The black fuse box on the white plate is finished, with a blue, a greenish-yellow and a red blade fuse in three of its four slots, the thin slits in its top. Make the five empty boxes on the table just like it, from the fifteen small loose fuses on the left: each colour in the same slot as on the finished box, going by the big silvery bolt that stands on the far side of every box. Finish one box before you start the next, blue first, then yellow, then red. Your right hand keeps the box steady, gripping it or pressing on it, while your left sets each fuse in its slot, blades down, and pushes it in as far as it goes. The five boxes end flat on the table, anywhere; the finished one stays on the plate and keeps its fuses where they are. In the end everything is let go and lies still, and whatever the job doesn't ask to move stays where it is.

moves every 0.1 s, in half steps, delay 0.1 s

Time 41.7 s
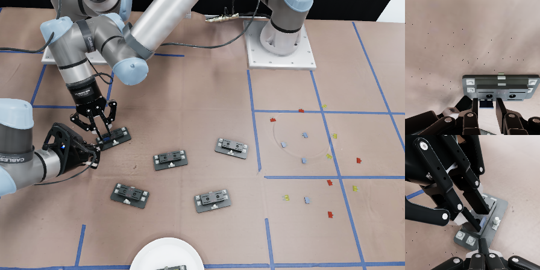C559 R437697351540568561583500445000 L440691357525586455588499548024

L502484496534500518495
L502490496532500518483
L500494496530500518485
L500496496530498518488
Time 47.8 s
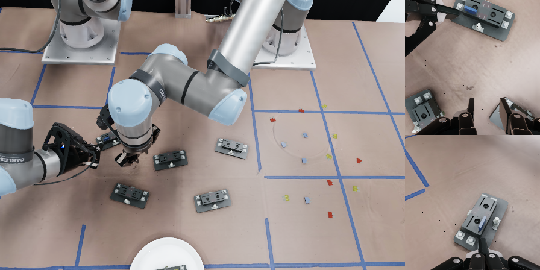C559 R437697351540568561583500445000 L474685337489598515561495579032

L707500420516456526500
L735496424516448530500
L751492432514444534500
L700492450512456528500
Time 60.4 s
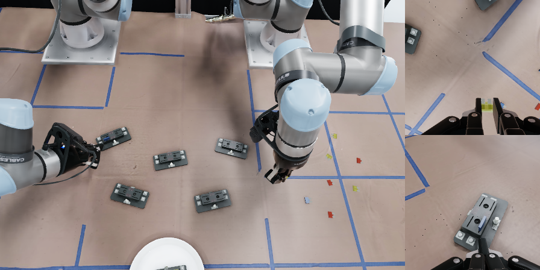C559 R437697351540568561583500445000 L562671322518598499575487565016

L342522501490510488490
L278532508486512484490
L218540525480516482490
L266532526484514486490
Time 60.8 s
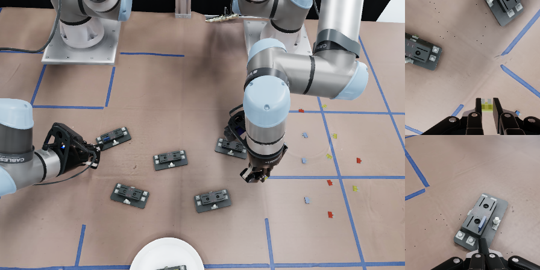C559 R437697351540568561583500445000 L542674322523597494577486562016

L234536548478516486490
L304528540484512490490
L261534568478514490490
L225538597474516492490
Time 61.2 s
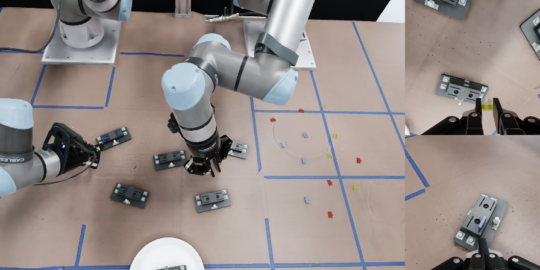C559 R437697351540568561583500445000 L514677327528595485580486559016

L271532586478514494490
L243536618474516496490
L313528592480512498490
L291530620476514500490
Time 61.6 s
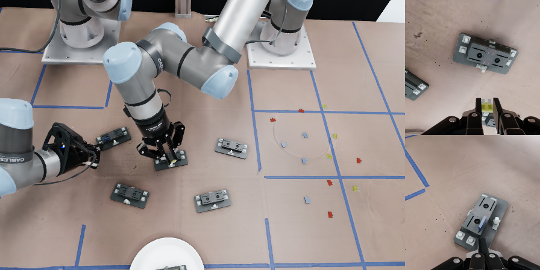C559 R437697351540568561583500445000 L484681339529592473583490555016

L283532642474514502490
L325526618478512502490
L327526628478512504490
L351524621482512504490
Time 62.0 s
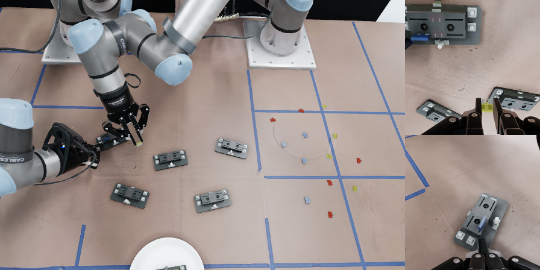C559 R437697351540568561583500445000 L461684353527589463586495551016

L379520603484510504490
L415516573490506502490
L448512546494504502490
L472508524
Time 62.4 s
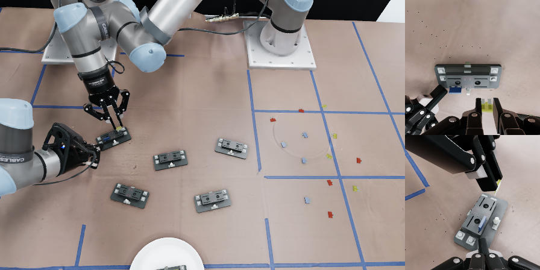C559 R437697351540568561583500445000 L447686365524587457588500548016

L486506512
L494504504
L496504502
hold
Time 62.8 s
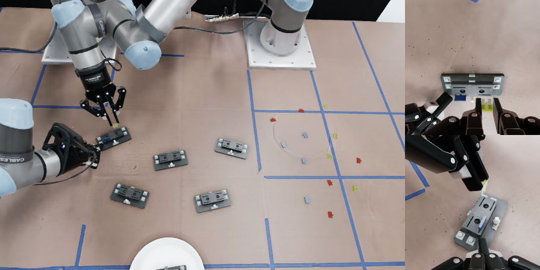C559 R437697351540568561583500445000 L446686366524587456588500548016

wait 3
L500506498
L500510500
L500514500
L500514500
L502516500
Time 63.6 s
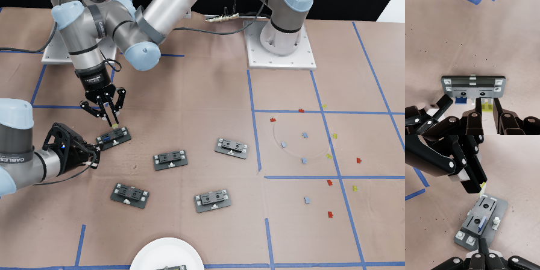C559 R437697351540568561583500445000 L445688366524587456588500548016

L502516502
L502516502
L502514502
L502512502
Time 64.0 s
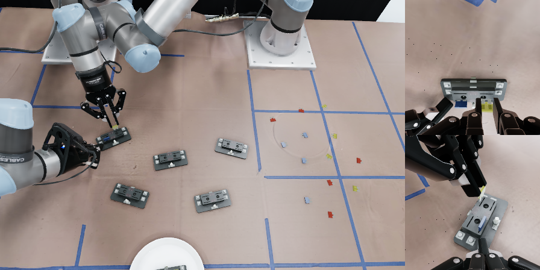C559 R437697351540568561583500445000 L445689366524587456588500548016

L502510502
L502510502
L502510502
L502510502
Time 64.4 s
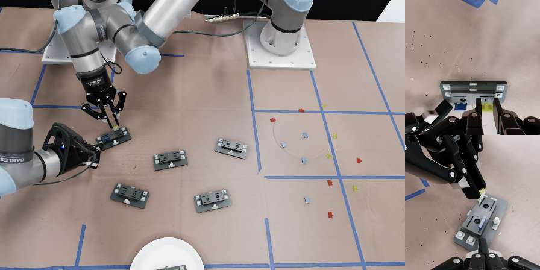C559 R437697351540568561583500445000 L445690366524587456588500548016

L502510502
L502508500
L502508500
L504508500
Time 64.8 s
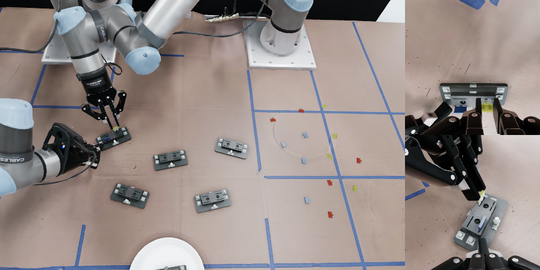C559 R437697351540568561583500445000 L445691366524587456588500548016

L504510500
L504512500
L504512500
L504510500
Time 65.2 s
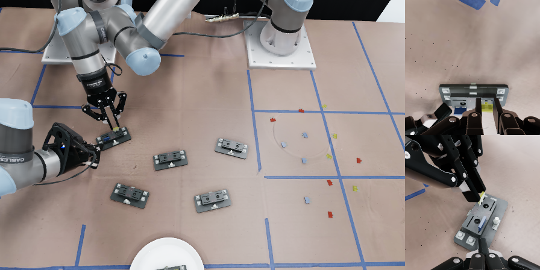C559 R437697351540568561583500445000 L445692366524587456588500548016

L504506500
L504506500
L502504500
L502504500
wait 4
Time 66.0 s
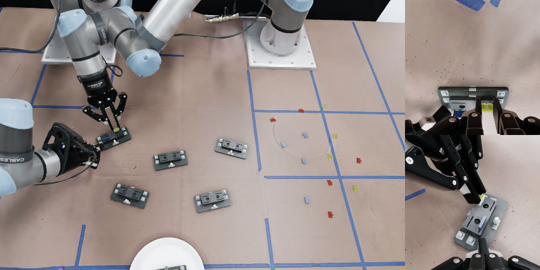C559 R437697351540568561583500445000 L445693366524587456588500548016

L502500500500500500516
L502500500500500500516
L502500500500500500516
L502498502500500498516
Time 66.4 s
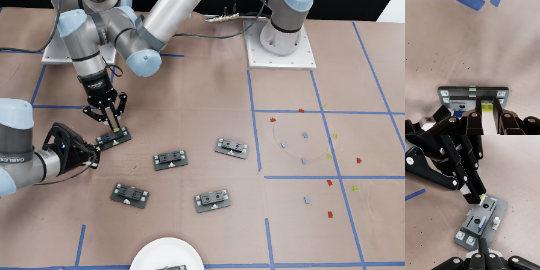C559 R437697351540568561583500445000 L446693366524587456588500548017

L502486502500500498515
L500474502
L500466500
L500458500
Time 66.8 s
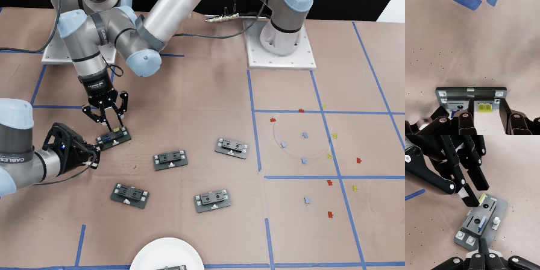C559 R437697351540568561583500445000 L446692366525587457588499548032

L502458500
L508460500
L512462500
L510470500
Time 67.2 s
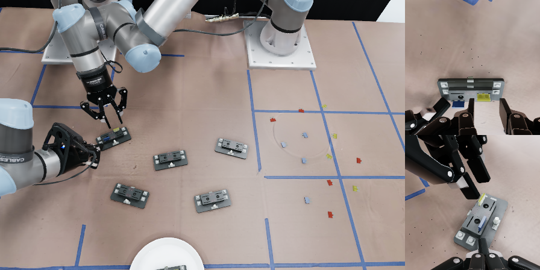C559 R437697351540568561583500445000 L446688366524587456588499548032

L510480502
L506486502
L504490500
L502492500
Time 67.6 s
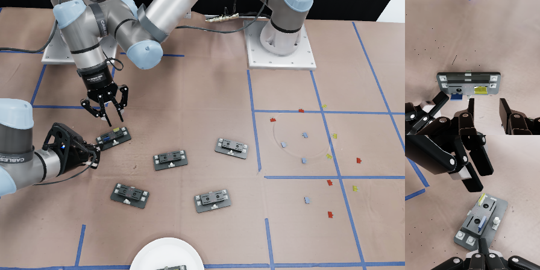C559 R437697351540568561583500445000 L447686366524587456588499548032

L502494500
L500494500
L500494500
L500494500
L500494500
L500494500
L500494500
L500496500
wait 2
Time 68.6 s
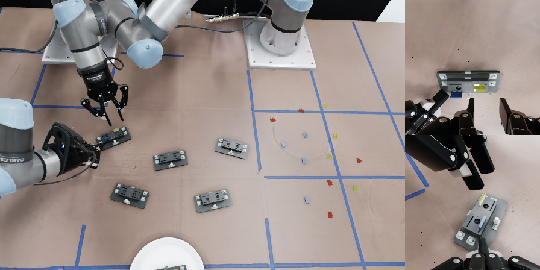C559 R437697351540568561583500445000 L448685366524587456588500548032

hold
L510500498504500498500
L540500490514502492500
L584498483528502484500
L636492477546504476500
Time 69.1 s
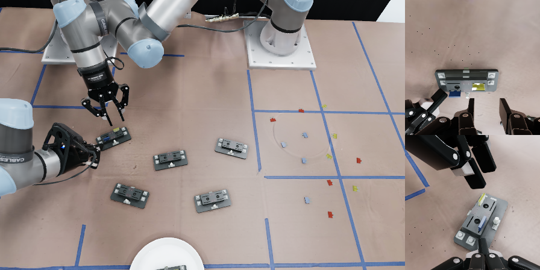C559 R437697351540568561583500445000 L450685366526587459588496547032

L684482482564504473500
L720470496580504471500
L744456516592502475500
L748442538598500483500
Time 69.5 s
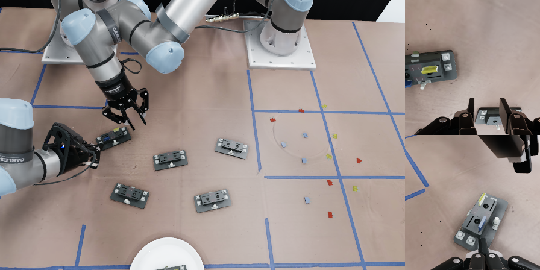C559 R437697351540568561583500445000 L472683363536592483587474542032

L737428556598498491500
L711422568590496499500
L673424570578494505500
L625438559558494507500
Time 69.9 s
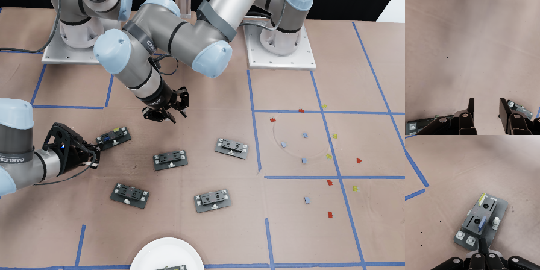C559 R437697351540568561583500445000 L500675370540590519585456528032

L580458543538496506500
L544474526522498504500
L522488514512498502500
L510494506506500500500
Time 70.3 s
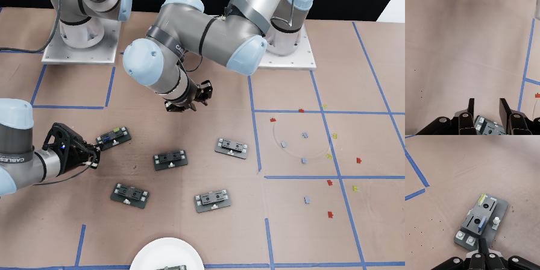C559 R437697351540568561583500445000 L510670375538586533586454523032

L504498502
hold
hold
hold
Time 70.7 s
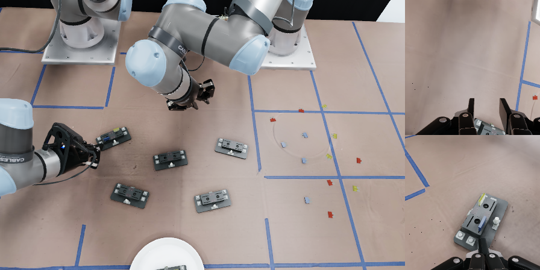C559 R437697351540568561583500445000 L510669375538586534586453522032

hold
L510506498504498502500
L538520492514498504500
L580540487528494508500
L628562485542492516500
L672580490556488527500
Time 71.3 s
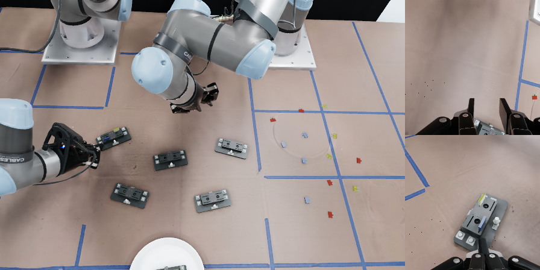C559 R437697351540568561583500445000 L516672373536584541586454520032

L704592500566482539500
L722596514572478551500
L726592530571472563500
L716584546567468571500
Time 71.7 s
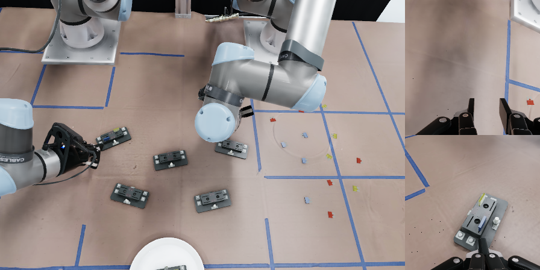C559 R437697351540568561583500445000 L541683373519574565592463515032

L695572556557466575500
L665558560547466572500
L631544557535468564500
L594530547524474550500
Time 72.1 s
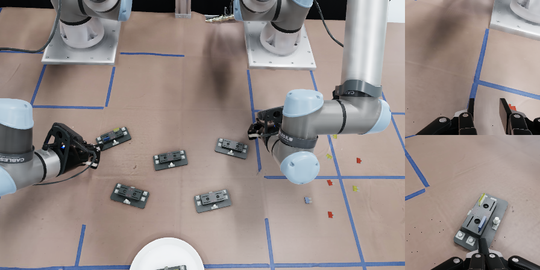C559 R437697351540568561583500445000 L564691379489558581597487522032

L558518533514482534500
L532510520508488520500
L516506512504494510500
L506504508502496506500
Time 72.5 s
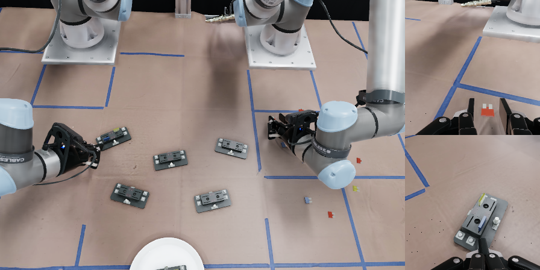C559 R437697351540568561583500445000 L571693382476551583596499528032

L502502504
L500502504
hold
hold
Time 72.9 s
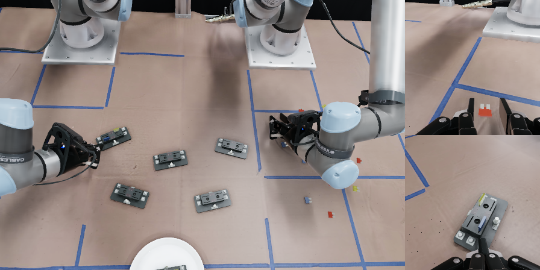C559 R437697351540568561583500445000 L571693382475550583596500529032

hold
hold
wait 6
L500502500500504500494
L500504500500506500494
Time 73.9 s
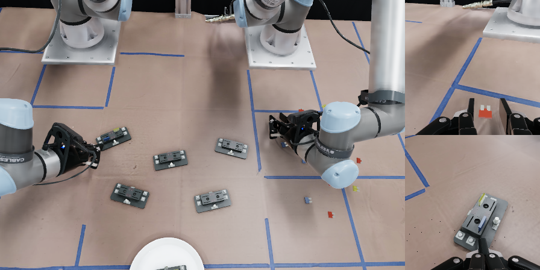C559 R437697351540568561583500445000 L571693383474550583596500529032

L500508500500508500494
L498508498500510500490
L498508498500510498500
L498508498500508498500
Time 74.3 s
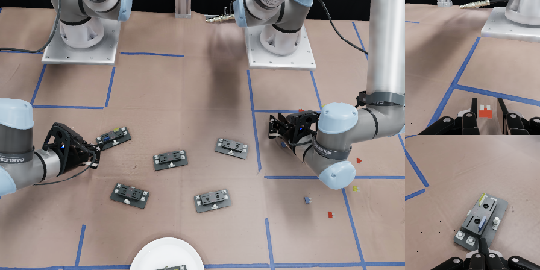C559 R437697351540568561583500445000 L571694383477550584596500526026

L498508498500508500500
L500506498500506500500
L500506498
L500506498
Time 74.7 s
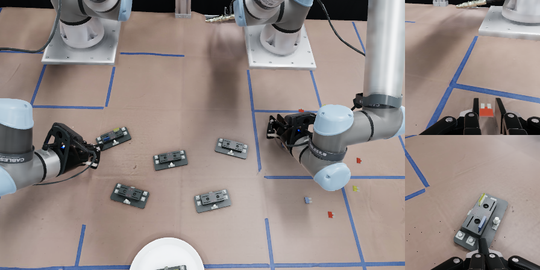C559 R437697351540568561583500445000 L570695383479549584597500524022

L500506498
L500508498
L500508498
L500508498
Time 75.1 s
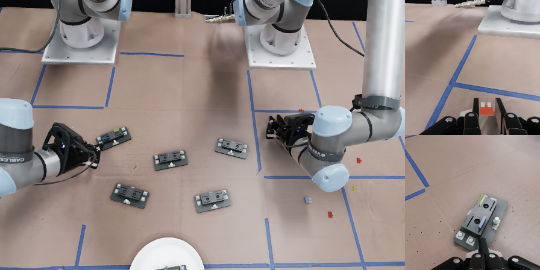C559 R437697351540568561583500445000 L570696383480549585597500523022

L500506498
L500506498
L500504498
hold
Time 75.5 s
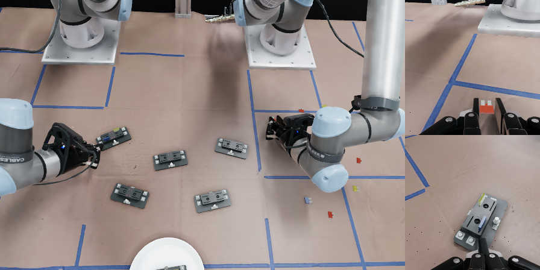C559 R437697351540568561583500445000 L570697383480549585597500523022

hold
hold
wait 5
L500500500500500500478
L500500502500500500478
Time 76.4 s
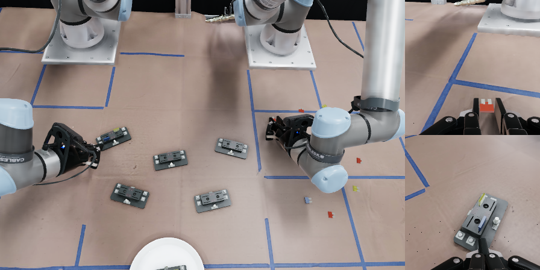C559 R437697351540568561583500445000 L570697383480550585597500523022

L500500502500500500478
hold
L500500502500500500484
L500500502500500500484
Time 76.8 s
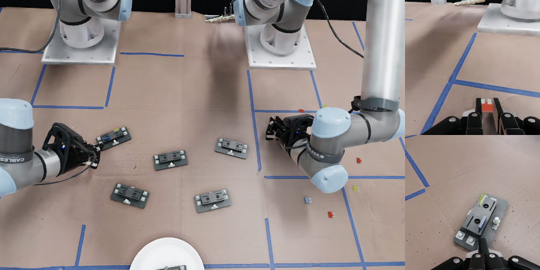C559 R437697351540568561583500445000 L570697383480549585597500523016

L500500502500500500484
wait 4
L500488498
L500476498
L500476498
L498470498492500496490
L498470498484502494490
L494468498476502488490
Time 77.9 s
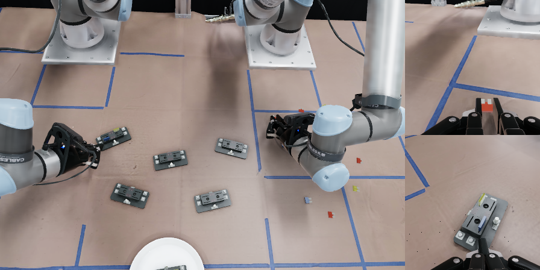C559 R437697351540568561583500445000 L570694383481551584597500523016

L492468498468504484490
L490468496464506480490
L488466496460506476490
L486466494456508474490
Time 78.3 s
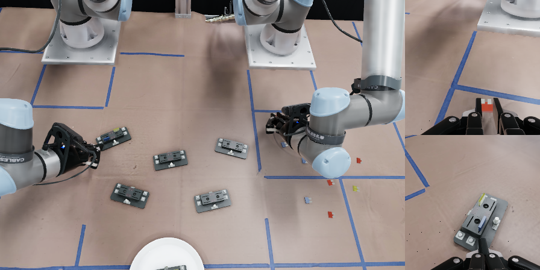C559 R437697351540568561583500445000 L569691383486562577598496521016

L484466494454508470490
L482466494450506470490
L482466494446506468490
L480466492442504469490
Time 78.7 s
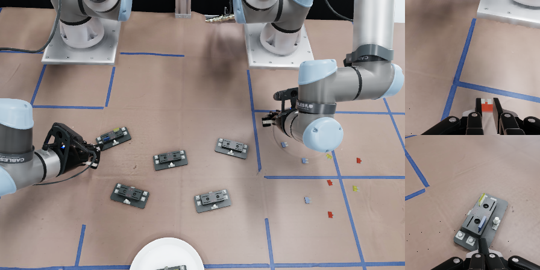C559 R437697351540568561583500445000 L568687382497577564597488519016

L478466492440504469490
L478466492438500473490
L476466492438498475490
L482474494452498482490
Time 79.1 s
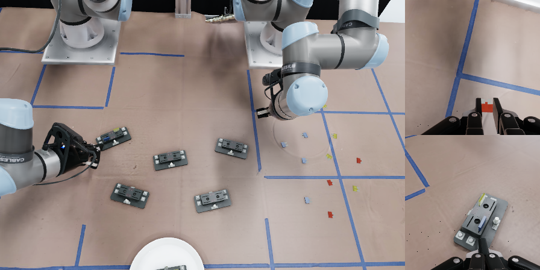C559 R437697351540568561583500445000 L565683381508590542596481522016

L486480496466498488490
L492488498480498494490
L496494498490500498490
L498496500
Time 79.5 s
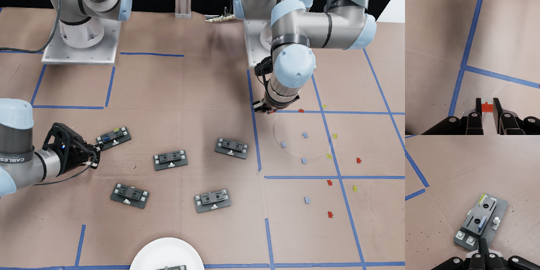C559 R437697351540568561583500445000 L564681380512595530595480525016

hold
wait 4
L494500494498498498490
L476498476496498496490
L448498448490498490490
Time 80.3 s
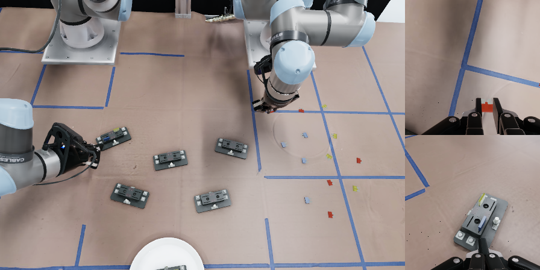C559 R437697351540568561583500445000 L563681380513595529594480526016

L411498417482496486490
L365498389474496482490
L315500372464494480490
L265504366456492482490
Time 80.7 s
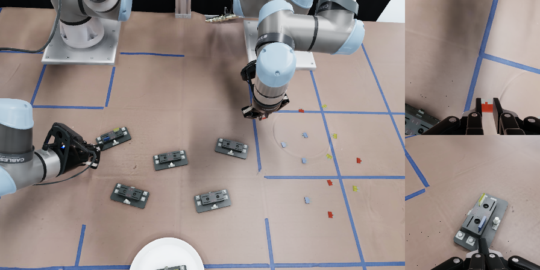C559 R437697351540568561583500445000 L552680370518596521593476529016

L303504398464494486490
L265508408460492490490
L229512428458492496490
L276512448466492498490
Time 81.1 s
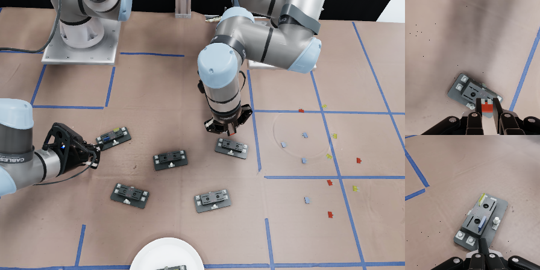C559 R437697351540568561583500445000 L525681357524597506590476535016

L238516464462492502490
L212520487460490506490
L266518496468492506490
L244520518466492510490
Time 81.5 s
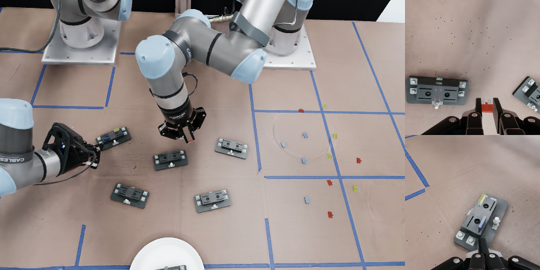C559 R437697351540568561583500445000 L493682353523597491589483542016

L242522538466492514490
L296518536474494512490
L298520548476494514490
L324518550480494512490
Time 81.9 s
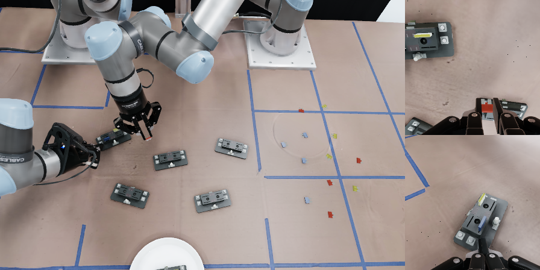C559 R437697351540568561583500445000 L466684356519596479589492546016

L356516545484496510490
L400512533488496508490
L438510521492498506490
L468506512
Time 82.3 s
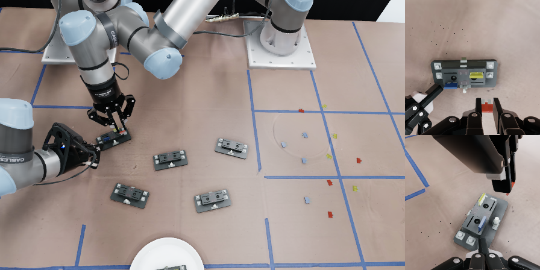C559 R437697351540568561583500445000 L450686361515595474588499548016

L484504504
L492504502
L496504500
L498504498
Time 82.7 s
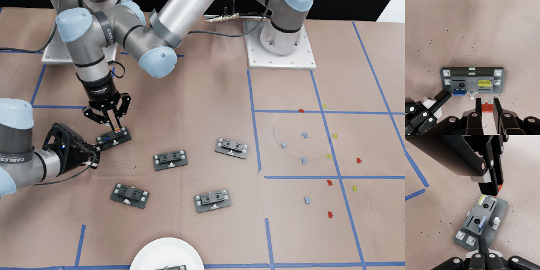C559 R437697351540568561583500445000 L448686362514595473588500548016

L500504498
L500504498
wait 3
L500504498508500502490
L498506498516500508490
L500510500524500510490
L500510500528500514490
L500512500522500512490
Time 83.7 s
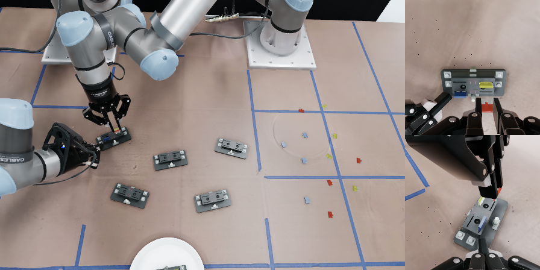C559 R437697351540568561583500445000 L448687362512597479588500548016

L500512500516500508490
L500510500510500504490
L500510500
L500510502
